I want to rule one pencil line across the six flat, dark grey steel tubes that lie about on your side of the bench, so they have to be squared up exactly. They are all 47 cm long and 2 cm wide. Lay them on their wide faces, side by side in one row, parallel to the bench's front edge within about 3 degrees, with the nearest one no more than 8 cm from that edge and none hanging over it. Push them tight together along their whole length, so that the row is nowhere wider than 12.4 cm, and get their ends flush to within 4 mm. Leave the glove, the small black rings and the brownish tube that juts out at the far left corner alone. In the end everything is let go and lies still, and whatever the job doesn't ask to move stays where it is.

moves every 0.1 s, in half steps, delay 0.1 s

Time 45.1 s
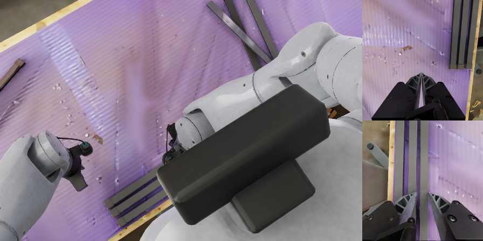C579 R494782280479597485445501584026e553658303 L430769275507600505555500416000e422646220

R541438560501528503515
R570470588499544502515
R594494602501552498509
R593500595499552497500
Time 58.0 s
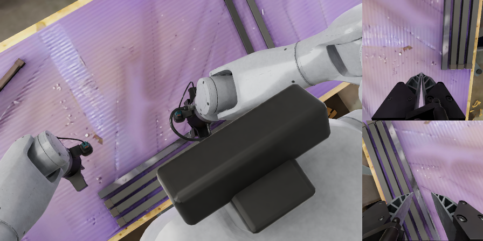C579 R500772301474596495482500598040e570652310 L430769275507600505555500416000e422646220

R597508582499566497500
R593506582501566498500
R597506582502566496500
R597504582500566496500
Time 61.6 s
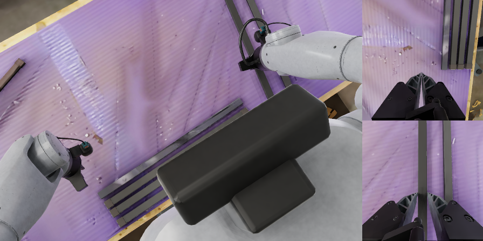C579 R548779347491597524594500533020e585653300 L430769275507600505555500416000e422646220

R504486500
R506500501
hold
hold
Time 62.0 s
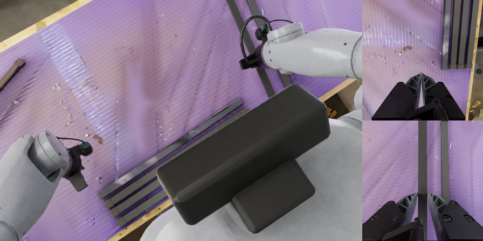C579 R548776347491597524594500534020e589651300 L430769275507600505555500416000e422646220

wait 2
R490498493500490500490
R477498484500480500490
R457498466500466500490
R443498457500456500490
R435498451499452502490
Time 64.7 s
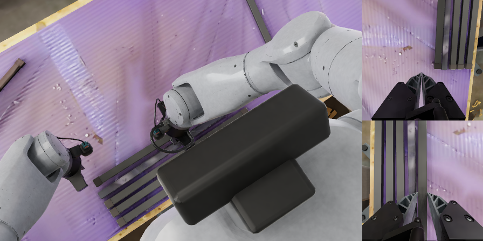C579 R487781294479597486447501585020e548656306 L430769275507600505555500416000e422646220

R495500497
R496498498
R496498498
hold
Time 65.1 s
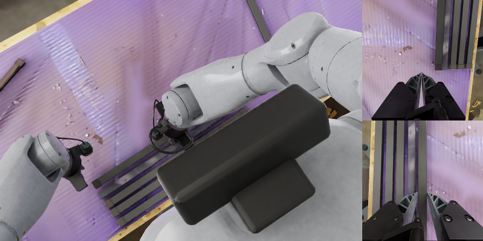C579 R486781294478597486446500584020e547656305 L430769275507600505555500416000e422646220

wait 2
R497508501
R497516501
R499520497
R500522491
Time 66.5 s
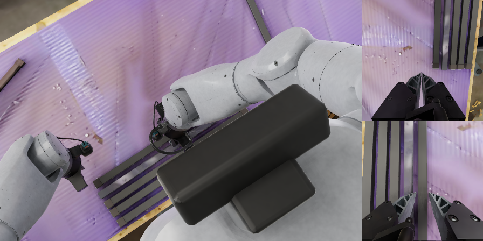C579 R486786295478597486446500584027e542658300 L430769275507600505555500416000e422646220

R500502496
R500500496
R500500496
R500500496
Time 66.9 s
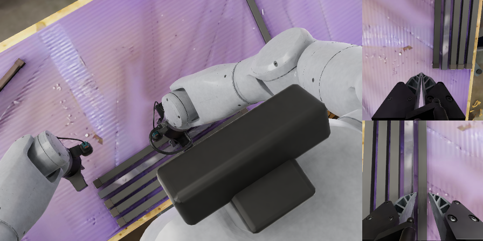C579 R485786294478597486446500584026e542658300 L430769275507600505555500416000e422646220

hold
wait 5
R503496499
R503492499
R501484503
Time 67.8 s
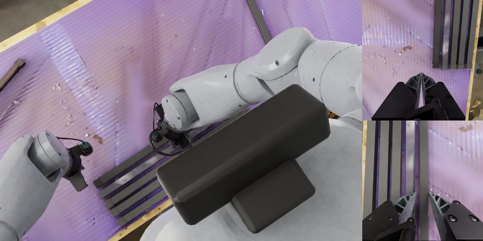C579 R486786293478597486446500584026e543658301 L430769275507600505555500416000e422646220

R498476504
R499462506
R500450509500502500500
R526446532500522500514
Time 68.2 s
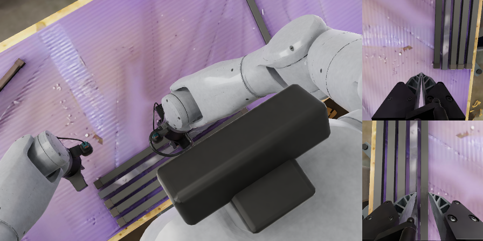C579 R486780293479597486446500584026e548656306 L430769275507600505555500416000e422646220

R552446552499538502514
R588472570500552500509
R602494573500558500500
R609506572499560497500
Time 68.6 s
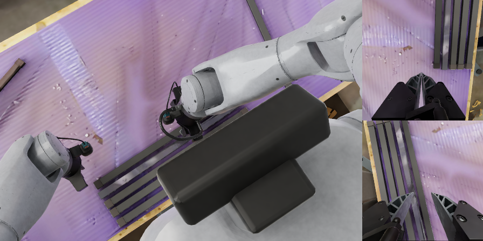C579 R496772303474596493471500596040e565652311 L430769275507600505555500416000e422646220

R606506570499560497500
R604504569498560499500
R604504569498560499500
R605504572501560498500
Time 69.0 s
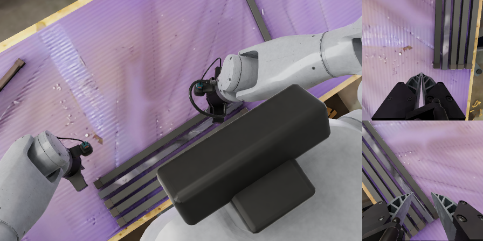C579 R515772317474596503514501599040e581649309 L430769275507600505555500416000e422646220

R601504570501560498500
R605506567501560498500
R603504571501560498500
R603504571500560500500
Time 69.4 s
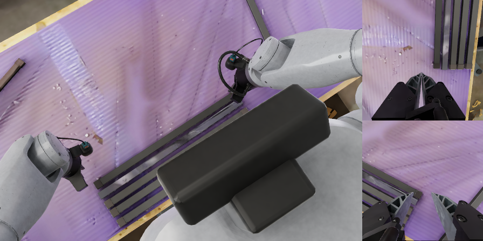C579 R534773331478596514554501584040e590647305 L430769275507600505555500416000e422646220

R602502573500560500500
R602504568501558498500
R596502567501556498500
R575502555501546498500
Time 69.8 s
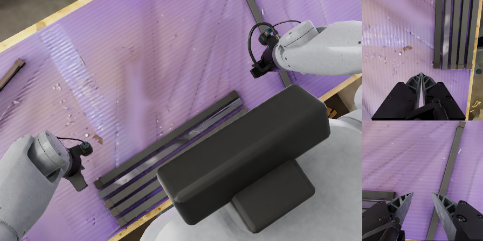C579 R554774345485597521584501555040e594645303 L430769275507600505555500416000e422646220

R560502545501536498500
R534502526500522500500
R516502513500512500500
hold
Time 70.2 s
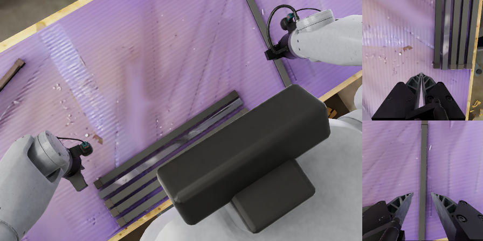C579 R565774353491597524594500535040e595645302 L430769275507600505555500416000e422646220

hold
hold
hold
hold
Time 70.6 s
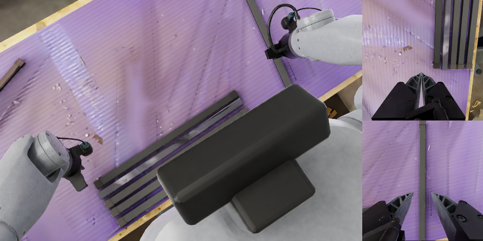C579 R565774353491597524594500534040e594646302 L430769275507600505555500416000e422646220

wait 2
R500512500
R500526500
R496538503
R492546503
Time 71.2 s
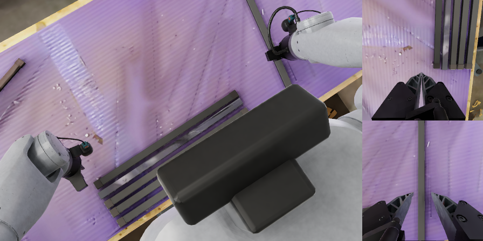C579 R566777353492597524594500534040e591648302 L430769275507600505555500416000e422646220

R492542503
R490534502
R491522504
R493512505
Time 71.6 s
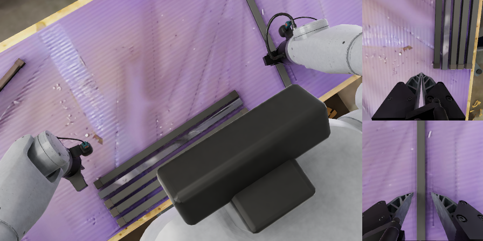C579 R566785352492597524594500533040e582653301 L430769275507600505555500416000e422646220

R493504505502498501460
R495500504502498501460
R495500504502498501474
R497498505502500501481
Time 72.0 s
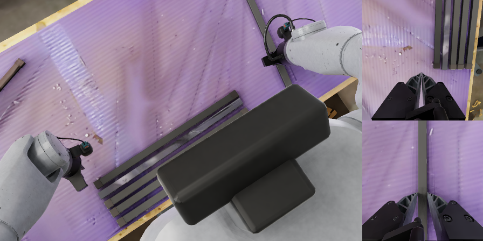C579 R565786352491597524594500534020e579655301 L430769275507600505555500416000e422646220

R497498505502500501481
R497498505502500501481
R498490504
R498482504
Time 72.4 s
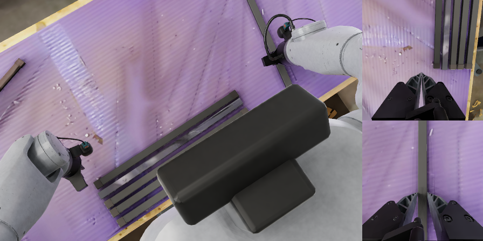C579 R565786352491597524594500534020e580654301 L430769275507600505555500416000e422646220

R501468503
R503458504
R499454502
R500454500
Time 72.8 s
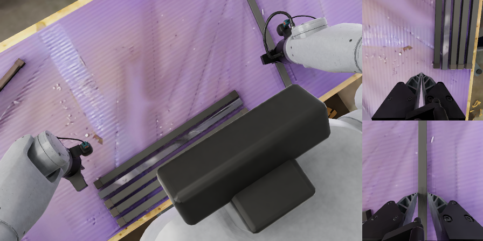C579 R563780352491597524594501533020e587651301 L430769275507600505555500416000e422646220

R502472501
R505488503
R505498503
R503498504
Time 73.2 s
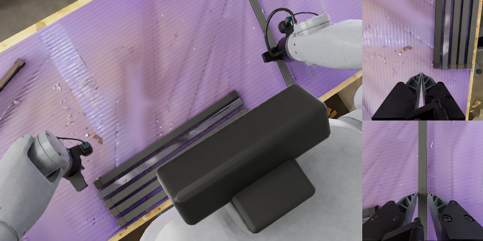C579 R563776352491597524594501534020e593647301 L430769275507600505555500416000e422646220

R502498505
R502498505
R500498504
R500498504
R500498504
R500496504
R498496504
R500498504
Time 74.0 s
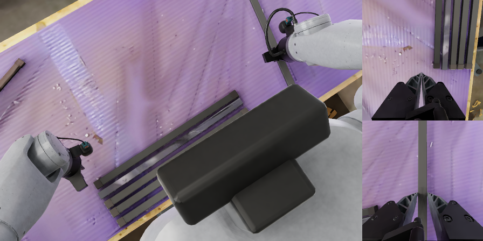C579 R563776352491597524594501534020e593647301 L430769275507600505555500416000e422646220

R503498504
R502498505
R500498504
R500498504
R500498504
R500498504
R485498494500490500490
R469496486501480498490
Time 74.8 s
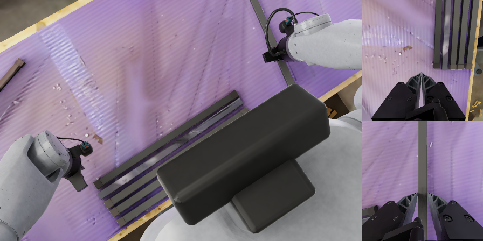C579 R563776351491597524594500534020e593647301 L430769275507600505555500416000e422646220

R443496471500466500490
R427496463502456501490
R417496455502452501490
R415496452501450498490
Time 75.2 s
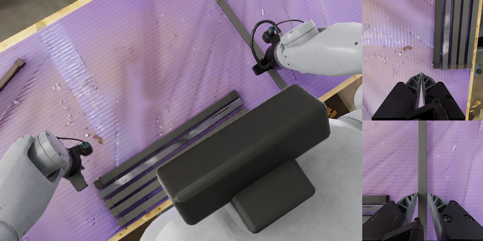C579 R553776345486597522582499557020e592647302 L430769275507600505555500416000e422646220

R411498450500448500490
R408498451502450501490
R410496452502450501490
R407496450501450503490
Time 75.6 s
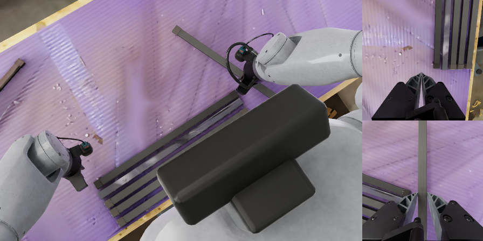C579 R537776334481597516557497582020e588648304 L430769275507600505555500416000e422646220

R408496452501450503490
R408496451502450501490
R407496450502448501490
R405498449501448503490
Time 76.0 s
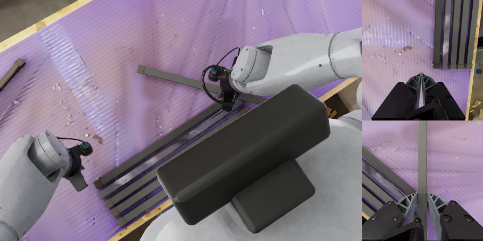C579 R521776324477597509524497597020e581650307 L430769275507600505555500416000e422646220

R406500452501450503490
R408502452504450502490
R408504452504450502490
R407508450502448501490
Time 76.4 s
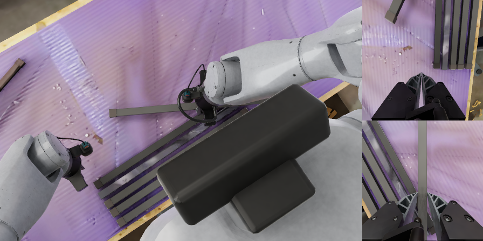C579 R504777313475597501489496599020e569653309 L430769275507600505555500416000e422646220

R410510452501450503490
R409508453503452504490
R425508462503462504490
R437506470501470503490
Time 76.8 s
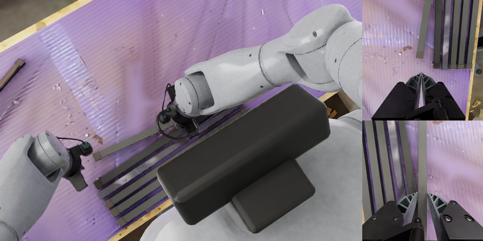C579 R489779304475597493457495590020e553655308 L430769275507600505555500416000e422646220

R462504483502480501490
R475502492502488501490
R488500496
R496498500
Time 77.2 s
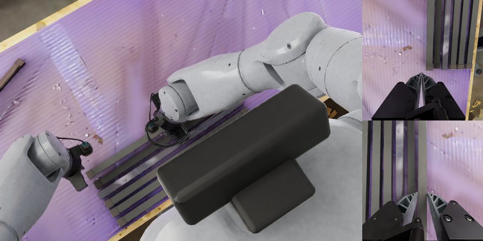C579 R482781300476597491447494584020e545656306 L430769275507600505555500416000e422646220

R497498501
hold
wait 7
R499508502
R501516503
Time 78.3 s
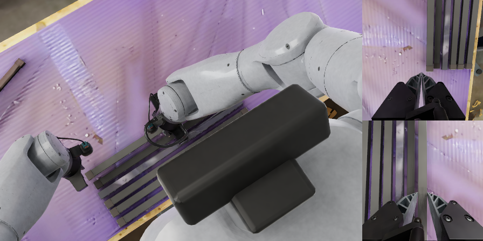C579 R482781300475596491446494584020e544656305 L430769275507600505555500416000e422646220

R502522496
R501522489
R500518491
R497514492
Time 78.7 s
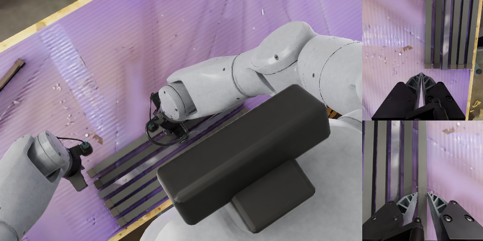C579 R482784302475596491446494584020e542657302 L430769275507600505555500416000e422646220

R499510493
R500506491
R500502491498500499514
R500502491498500499506
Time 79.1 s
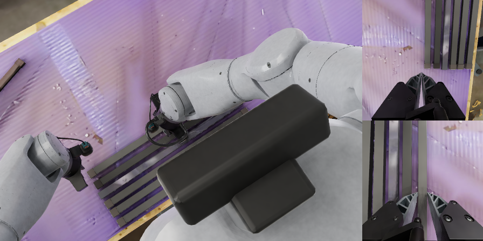C579 R482786301475597491446494584020e539658300 L430769275507600505555500416000e422646220

R499502493
R501502494
R501500494
R501500494
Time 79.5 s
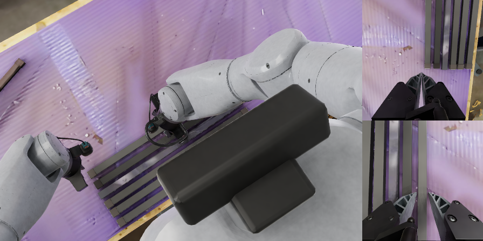C579 R482786301475597491446494584026e539658300 L430769275507600505555500416000e422646220

R502502496
R505502498
R502502496
R502502496
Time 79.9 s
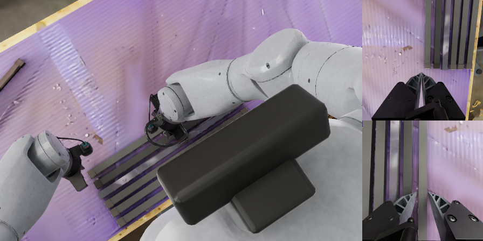C579 R482786301475596491446494584026e539658300 L430769275507600505555500416000e422646220

R504502497
R501502494
R501502494
R502502496
R501500494
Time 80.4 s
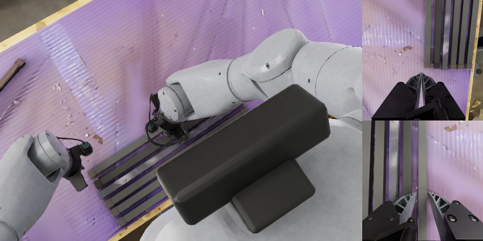C579 R482786301476597491446494584026e539658300 L430769275507600505555500416000e422646220

R501500494
R503502495
R504502500
R503502499
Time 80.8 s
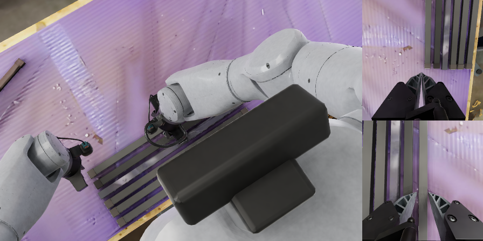C579 R481785301475596490446494584026e539658300 L430769275507600505555500416000e422646220

R504502497
R504502497
R502502496
R502502496
R502502496
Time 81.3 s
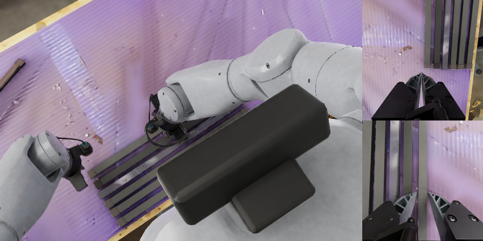C579 R482786301475596491446494584026e539658300 L430769275507600505555500416000e422646220

R501502494
R501502494
R501496494
R501490494
R502484501
R504478506
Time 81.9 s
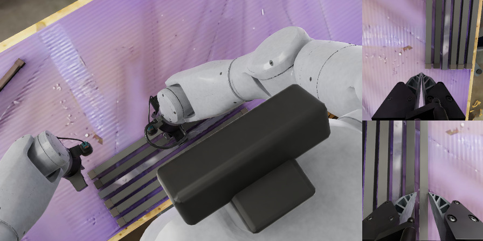C579 R482784299476596490445495584026e541657301 L430769275507600505555500416000e422646220

R510466512
R520456517
R559468542502502496500
R593486559505502491500
